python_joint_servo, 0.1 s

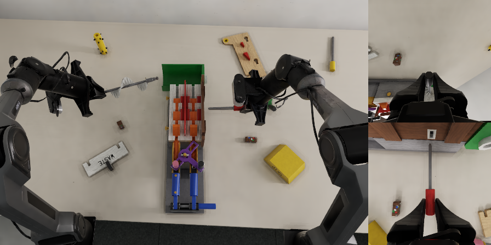R joints 12 114 -79 25 56 -96, 371 -140 68, -1 33 -94, 100 5 1, 15. L joints 12 105 -67 -38 54 -71, 378 284 105, 26 -44 -86, 93 34 11, 12. Camera -3 12 840, 38 3 -93, 5 -100 -1
right.servo_j([0.208, 1.991, -1.374, 0.444, 0.975, -1.677])
right.gripper.move(0.015)
left.servo_j([0.204, 1.834, -1.162, -0.666, 0.934, -1.235])
left.gripper.move(0.012)

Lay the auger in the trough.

right.servo_j([0.226, 1.994, -1.398, 0.435, 0.990, -1.646])
right.gripper.move(0.000)
left.servo_j([0.111, 1.877, -1.295, -0.646, 0.971, -1.267])
left.gripper.move(0.000)
